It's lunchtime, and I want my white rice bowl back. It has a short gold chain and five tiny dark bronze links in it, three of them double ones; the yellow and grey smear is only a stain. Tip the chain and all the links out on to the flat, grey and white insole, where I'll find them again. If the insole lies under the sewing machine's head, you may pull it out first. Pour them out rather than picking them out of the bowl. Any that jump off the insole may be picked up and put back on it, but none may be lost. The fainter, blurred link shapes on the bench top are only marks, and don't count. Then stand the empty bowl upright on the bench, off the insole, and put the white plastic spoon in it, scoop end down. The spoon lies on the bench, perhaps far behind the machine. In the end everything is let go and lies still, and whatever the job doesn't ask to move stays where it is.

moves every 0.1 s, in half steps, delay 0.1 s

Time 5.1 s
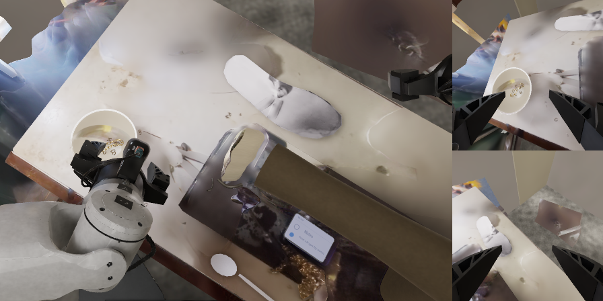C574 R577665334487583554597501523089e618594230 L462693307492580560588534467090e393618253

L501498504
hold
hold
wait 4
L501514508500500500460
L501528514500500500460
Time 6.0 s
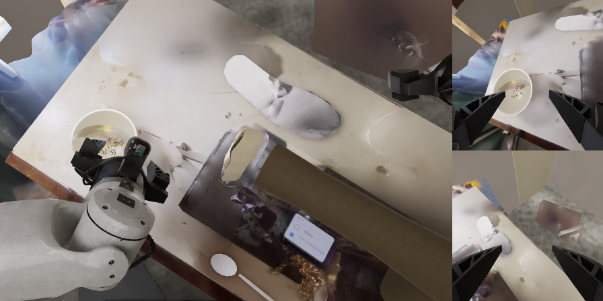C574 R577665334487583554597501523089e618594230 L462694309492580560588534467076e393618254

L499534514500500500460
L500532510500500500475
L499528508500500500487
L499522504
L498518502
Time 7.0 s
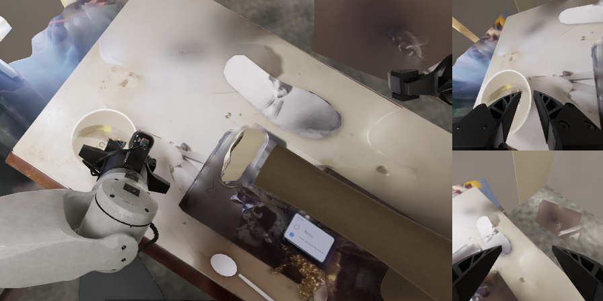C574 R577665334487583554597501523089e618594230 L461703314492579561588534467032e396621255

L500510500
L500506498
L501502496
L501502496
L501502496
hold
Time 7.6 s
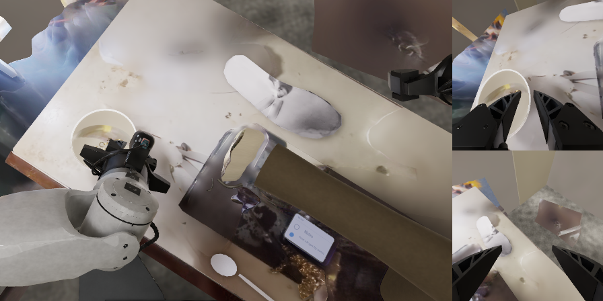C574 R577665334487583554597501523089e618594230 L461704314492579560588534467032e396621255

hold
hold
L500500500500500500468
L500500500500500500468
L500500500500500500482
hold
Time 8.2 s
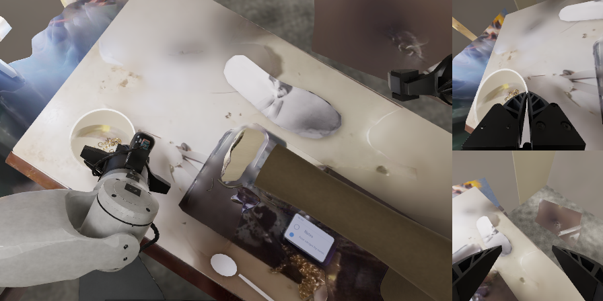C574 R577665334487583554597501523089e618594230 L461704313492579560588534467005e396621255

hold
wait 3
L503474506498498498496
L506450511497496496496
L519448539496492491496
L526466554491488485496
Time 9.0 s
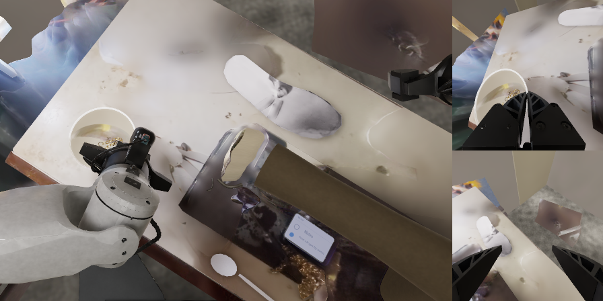C574 R577665334487583554597501523089e618594230 L463699315492582556590530468005e397620257

L534476563491486483496
L534480565491486483496
L536482565491486483496
L534480565491484483496
L536482563491486483496
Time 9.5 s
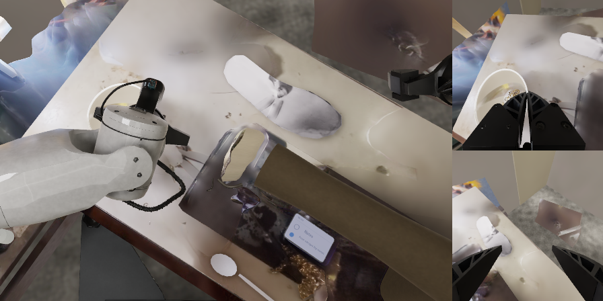C574 R577665334487583554597501523089e618594230 L472696328498589546597513478005e404619264

L538482562489486484496
L536482563489484482496
L538480562491484481496
L537484560489486484496
L543484557489486482496
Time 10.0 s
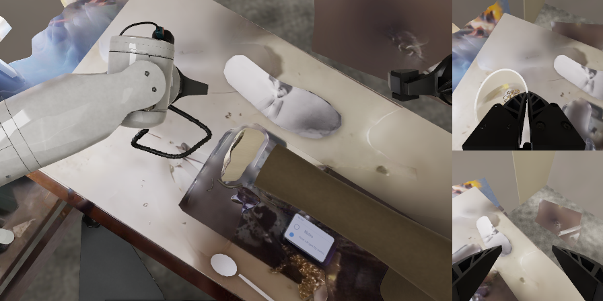C574 R577665334487583554597501523089e618594230 L480693342507593536599496491005e414619271

L548482552489484482496
L553484545489484484496
L562486538489486484496
L564488529491488483496
L566490518491488483496
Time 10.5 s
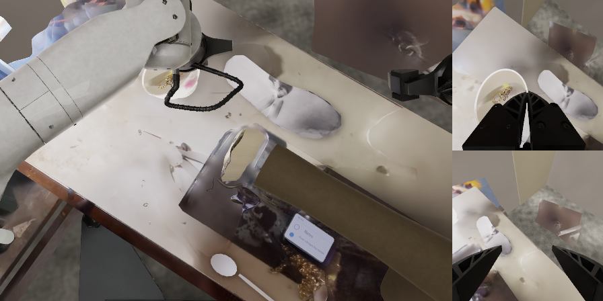C574 R577665334487583554597501523089e618594230 L494691352516595527598482505005e428619278

L569494510491488485496
L569496502492490487496
L572496495492492489496
L570496491494494489496
L569496487494494489496
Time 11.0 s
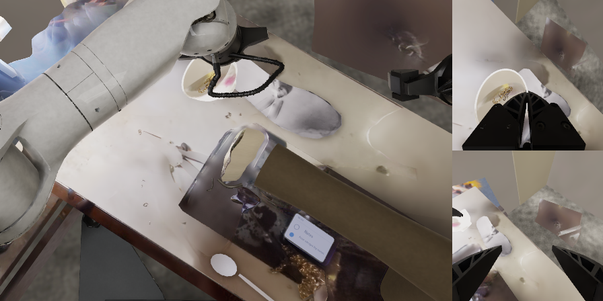C574 R577665334487583554597501523089e618594230 L510691351524595522595472515005e440619280

L567500486494492491496
L568502483492492491496
L568502482492494489496
L566502484494494491496
L541502489497496494496
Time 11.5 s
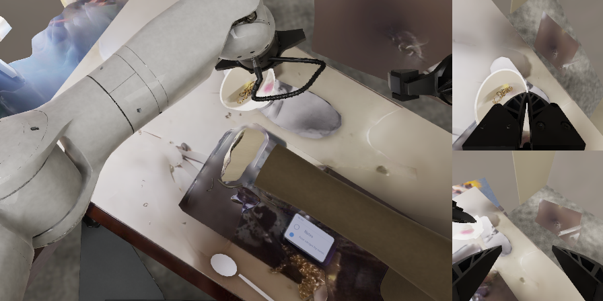C574 R577665334487583554597501523089e618594230 L526692348530594519591466523005e451619280

L537500489497498494496
L535500494495496495496
L541500490495496493496
L531498494497496494496
L524498496
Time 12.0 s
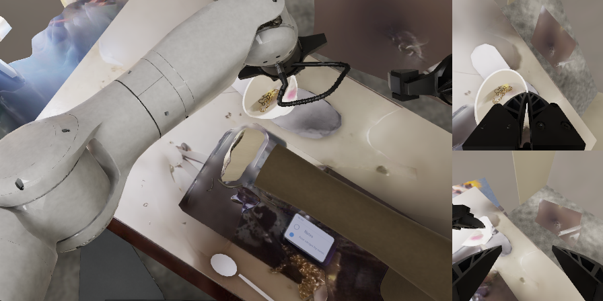C574 R577665334487583554597501523089e618594230 L534692346533593517589463527005e457619279

L520498496497498496496
L520496496
L514496499
L514496499500498498496
L513494502
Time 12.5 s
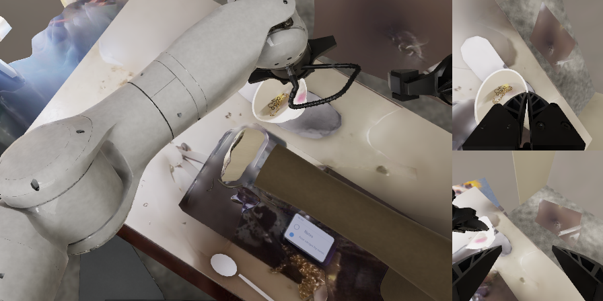C574 R577665334487583554597501523089e618594230 L538693345534593515588463529005e461619278

L514496499499498496496
L514494499
L508496501
L504498501
hold
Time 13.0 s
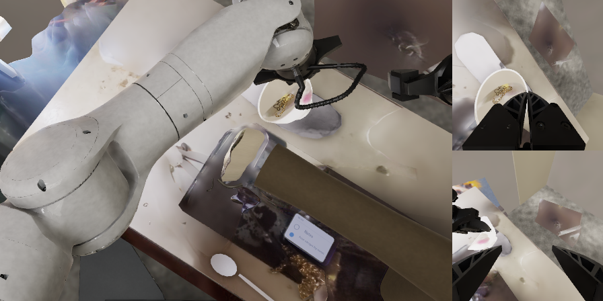C574 R577665334487583554597501523089e618594230 L540693344535592516587462530005e462618278

L502496502
L504496501
L502496502
hold
hold
hold
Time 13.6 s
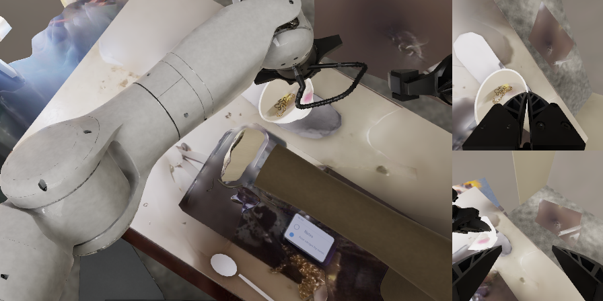C574 R577665334487583554597501523089e618594230 L540692344535592515587461530005e462618278

hold
L518500497496500491496
L533498492493500483496
L546498487491498475496
L556498484490496469496
L542500484488494470496
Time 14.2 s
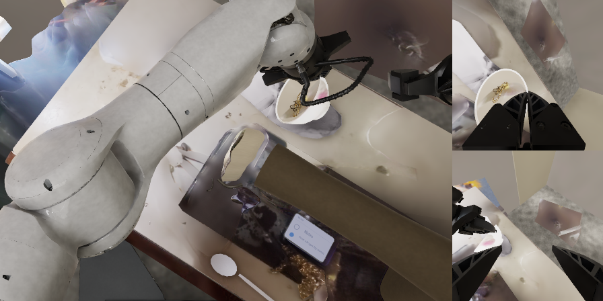C574 R577665334487583554597501523089e618594230 L549690343551585512579448533005e462619277

L524498487488494470496
L500498498491494471496
L482500503491492475496
L474500505492492477496
L476500502493492475496
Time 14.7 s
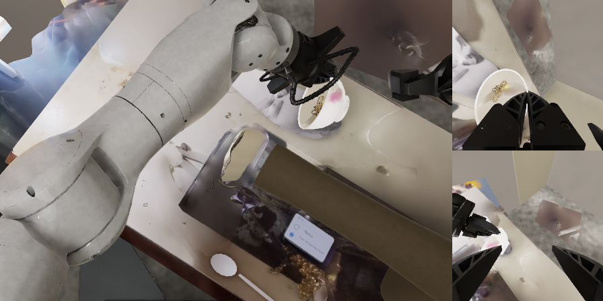C574 R577665334487583554597501523089e618594230 L551688343569572509564434540005e458624276

L474502503493492475496
L472504501493492475496
L472502503493492475496
L472504503493492475496
L472506503493490475496
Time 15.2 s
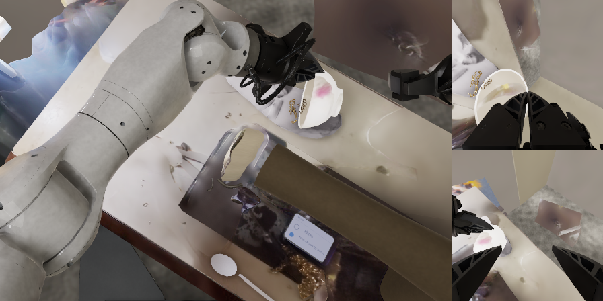C574 R577665334487583554597501523089e618594230 L545687345583555511544423547005e449630273

L472508501494490477496
L481510497496494487496
L485510497496496489496
L487504498497496484496
L484508499497496486496
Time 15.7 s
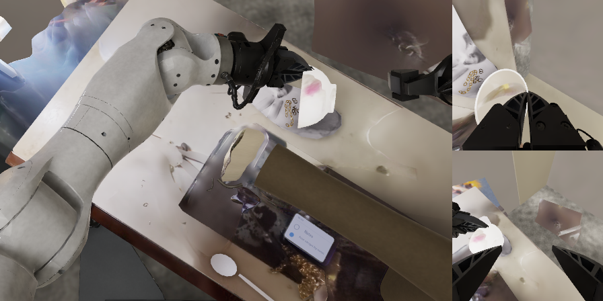C574 R577665334487583554597501523089e618594230 L540686345591539515526418551005e445634270

L486510499496496491496
L489506498496496491496
L489504498498496490496
L487508498498496490496
L489508498499498492496e496496503
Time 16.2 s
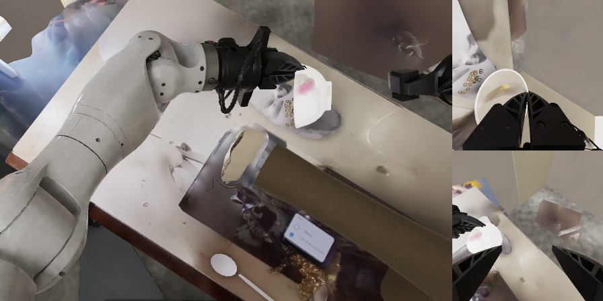C574 R577665334487583554597501523089e618594230 L537686346594530517517417553004e444635269

L495508497e497494505
L498504498
hold
hold
hold
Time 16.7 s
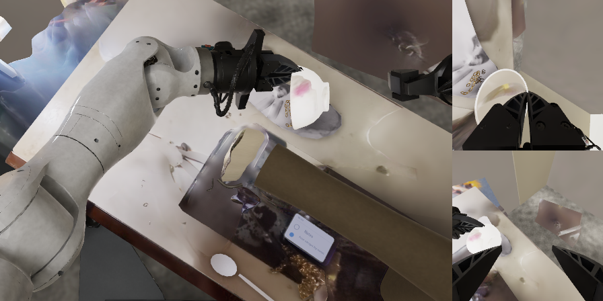C574 R577665334487583554597501523089e618594230 L537688345594529517516417554004e443634269

hold
L498490500500502510496
L496480501502506522496
L491464504505508528496
L483462509506508533496
L471476518507502537496
L460490528507496537496
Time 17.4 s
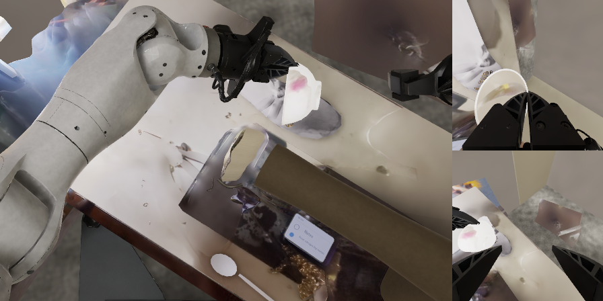C574 R577665334487583554597501523089e618594230 L533683347583553515540424551004e437631271

L452500525507496537496
L449502523507496537496
L448498518512502534496
L447498510516510534496
L445498498518516531496
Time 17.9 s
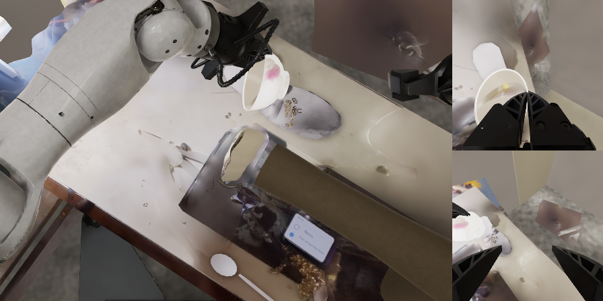C574 R577665334487583554597501523089e618594230 L519684351562576520563437545004e431625274

L448494491521520527497
L447496487521522525497
L447498485521524525497
L448496485521524525497
L448496485521524525497
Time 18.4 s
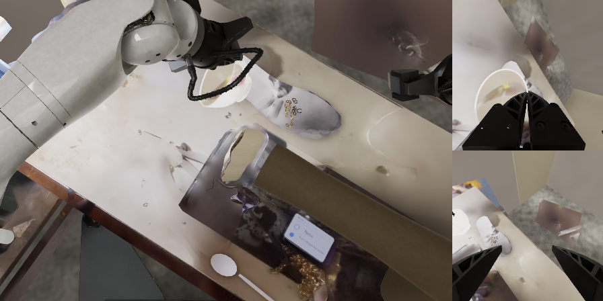C574 R577665334487583554597501523089e618594230 L507683348548584523583447519004e421622274

L448496485521524525497
L447496485521524525497
L447496485520524523497
L447496485520524523497
L450500481521524525497
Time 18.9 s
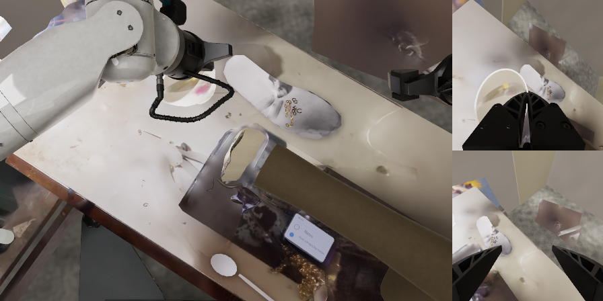C574 R577665334487583554597501523089e618594230 L494683343536588529593465491004e411618271

L451502476521524525497
L453508468520524523497
L453512464520522523497
L457518453518522523497
L460524448516522521497
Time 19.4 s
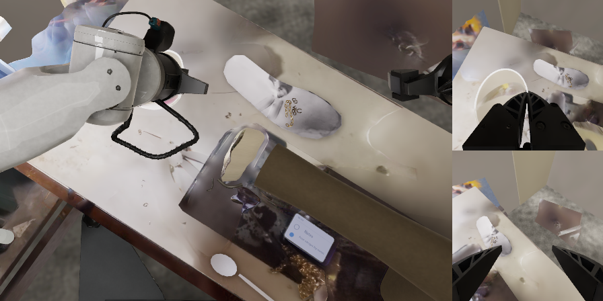C574 R577665334487583554597501523089e618594230 L484684337526588539594487468004e402615266

L464526446516520519497
L464528446514520520497
L468528445514520520497
L468528445516518519497
L469528443515518518497
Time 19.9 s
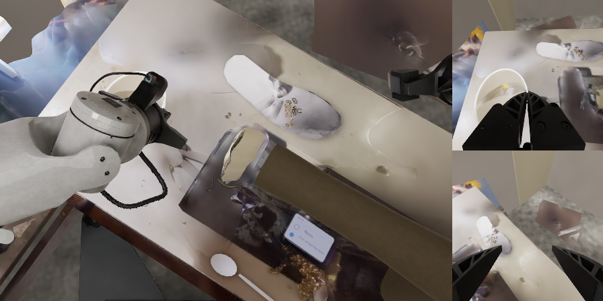C574 R577665334487583554597501523089e618594230 L474690323518585549585511449004e394614257

L469530443513518518497
L470528445513518518497
L473526450511516516497
L479518465508510511497
L485520476505506507497
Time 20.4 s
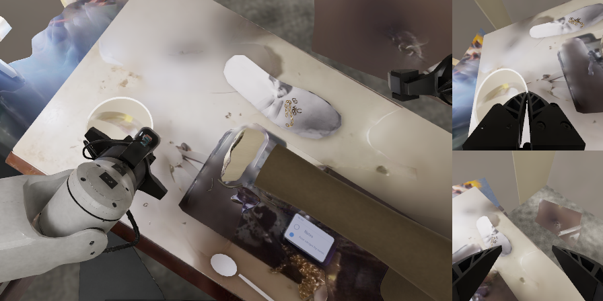C574 R577665334487583554597501523089e618594230 L468696311514582556574529440004e389614251

L491522481505506507497
L491524483505506505497
L492520487505504503497
L492514491
L495512497
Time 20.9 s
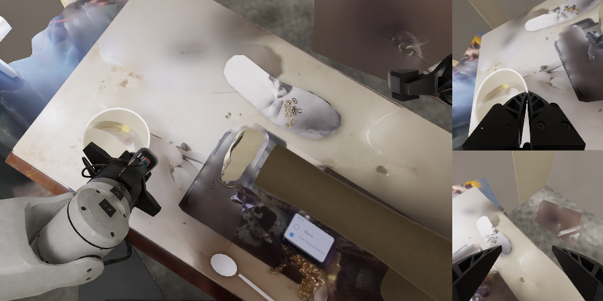C574 R577665334487583554597501523089e618594230 L466700307513581558571533438004e388615249

L496510501
L498512500
L502512500
L502512500
L502512500
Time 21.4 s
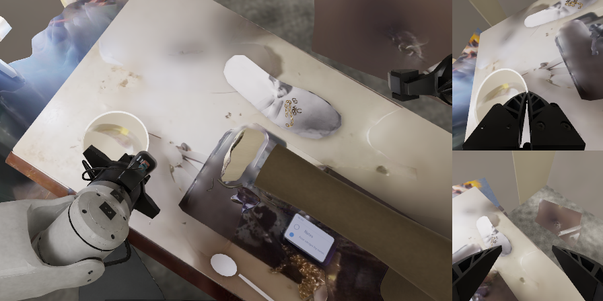C574 R577665334487583554597501523089e618594230 L466703307513580558571533438004e389615249

L500508500
hold
hold
hold
L500500500502500502540
L500498500500500502540
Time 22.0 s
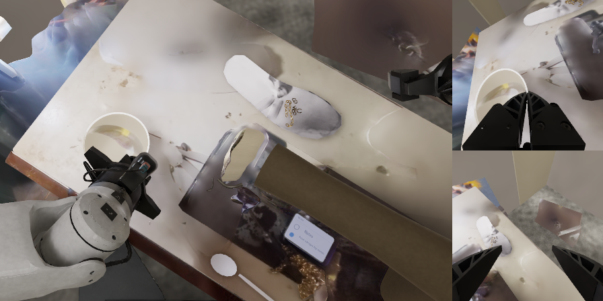C574 R577665334487583554597501523089e618594230 L466704308513580558571534438009e389616249

L501500496500500500540
L502498498500500500540
L497478484500502500540
L495458470500502500528
L499456460496510503511
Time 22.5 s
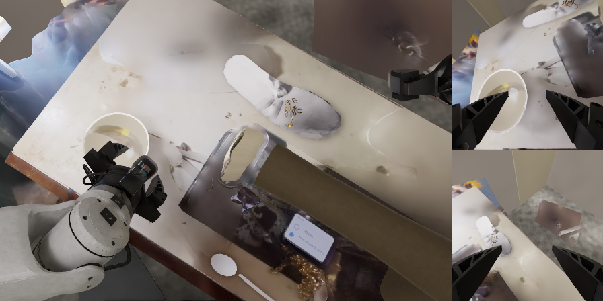C574 R577665334487583554597501523089e618594230 L466701305513580558570534437082e388615248

L506464452494518503500
L514482453494528503500
L520500452493534505500
L520508454491534508500
L522508455491534506500
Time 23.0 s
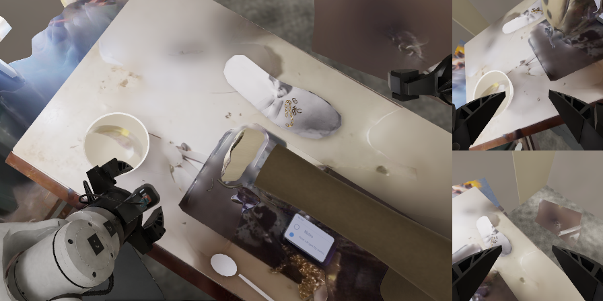C574 R577665334487583554597501523089e618594230 L470698291524585547550531419089e384609245

L523506457493534505500
L521506458493534505500
L524508455491536506500e507480529
L525508457493536505500e513480536
L527504460493536505500
